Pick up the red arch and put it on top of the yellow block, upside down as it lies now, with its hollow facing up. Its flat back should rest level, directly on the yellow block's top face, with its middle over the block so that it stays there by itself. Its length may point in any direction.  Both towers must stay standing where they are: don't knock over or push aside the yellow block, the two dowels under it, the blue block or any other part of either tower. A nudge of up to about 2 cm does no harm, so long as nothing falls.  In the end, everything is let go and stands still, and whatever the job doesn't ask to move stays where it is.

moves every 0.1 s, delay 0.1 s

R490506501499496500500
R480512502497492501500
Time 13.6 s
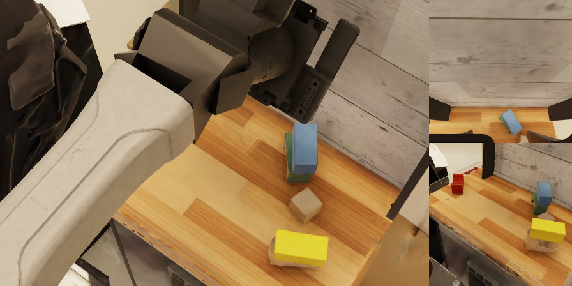C563 R517658347544568559580499440075

R463523503495485502500
R449537504492479504500
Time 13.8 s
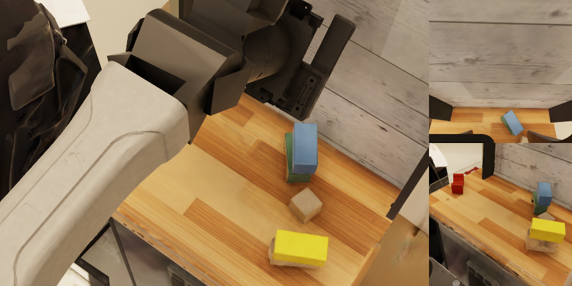C563 R514657348543567561582499443075

R442547504489476505500
R441549505489475505500
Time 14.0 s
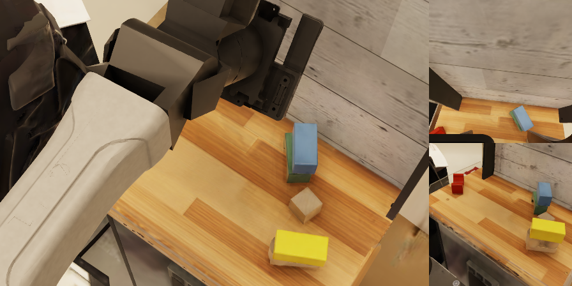C563 R506661349536569563588498452075

R442548505489475505500
R442548503490475505500
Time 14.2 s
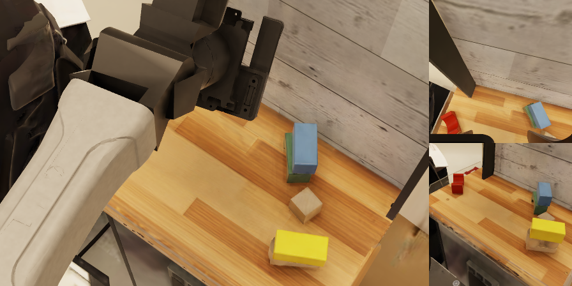C563 R497667350526573564594497465075

R444549503490475504500
R445552503489475504500
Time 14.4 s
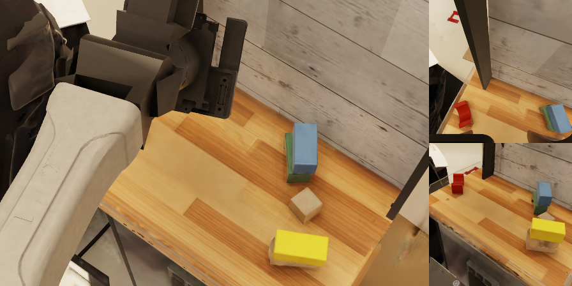C563 R489673352517575564597497478075

R453551503489478504500
R461553502488480504500
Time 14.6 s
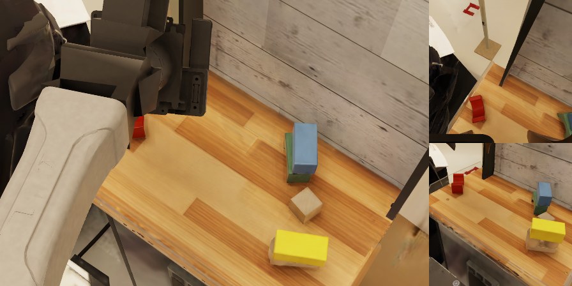C563 R480678354508576564600497490075

R473548498489484504500
R481541496490487503500
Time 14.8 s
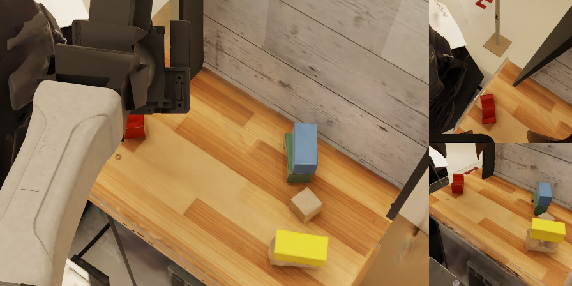C563 R475684356501579562600498500075

R488530494492491503500
R490523492494494502500
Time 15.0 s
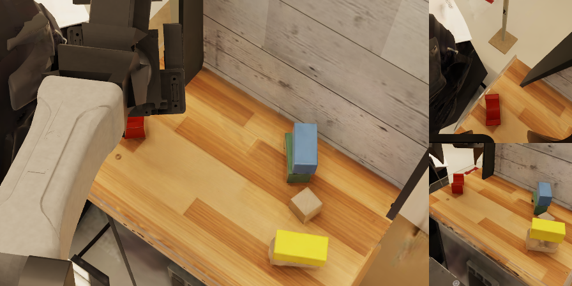C563 R474687357498580560600499505075

R491519491494496502500
R492518490494497502500
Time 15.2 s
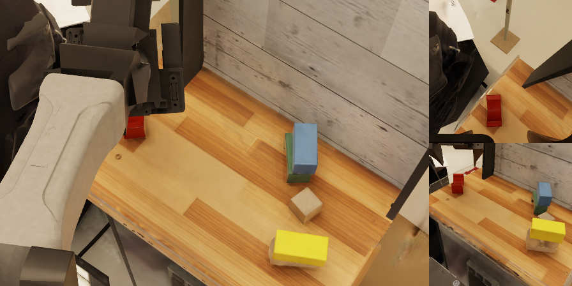C563 R474688357497580560600499507075

R492518490494497502500
R492518490494497502500
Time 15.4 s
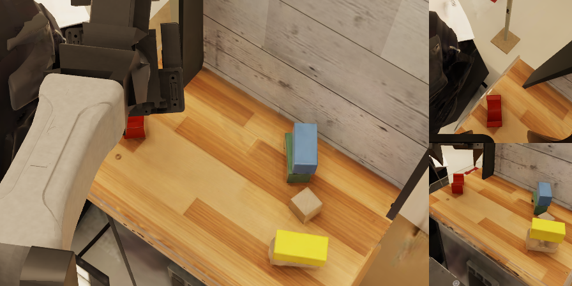C563 R473688357496580559600499507075

R494516491495498502500
R496510494497499501500
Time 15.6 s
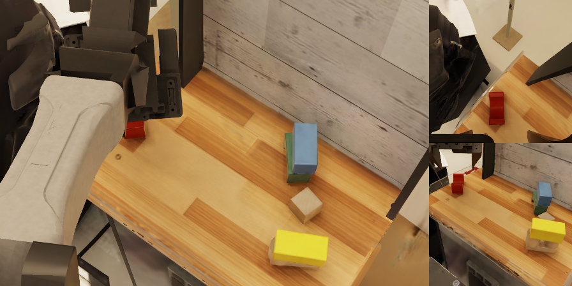C563 R472691355495582557600500508075

R498504497
hold
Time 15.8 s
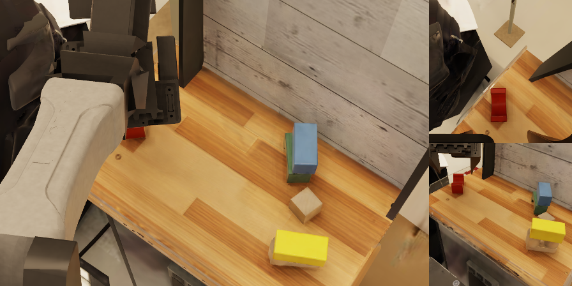C563 R472692354494583556600501509075

hold
hold
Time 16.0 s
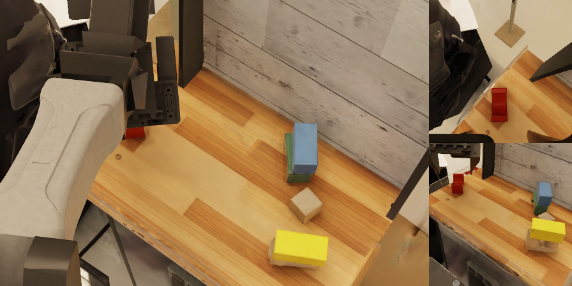C563 R471692354494583556600501509075

R500506504500500500471
R499512509500499500471
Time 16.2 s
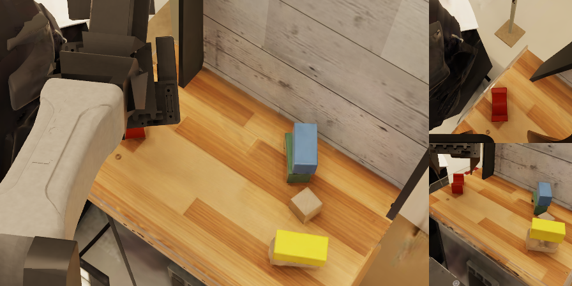C563 R472692355494583556600501509067

R499520511499498500485
R498523509499498500507
